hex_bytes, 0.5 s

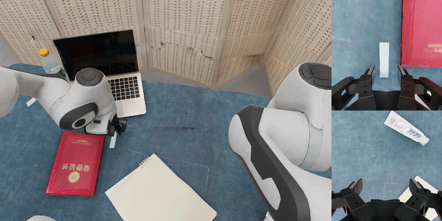R 258 667 265, 1 100 0, -15 0 -99, 85. L -200 874 414, 0 100 -1, -100 0 8, 40. Camera 903, 0 87 50, 100 0 0

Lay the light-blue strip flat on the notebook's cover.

8008008008008008000058008037FC800800800887
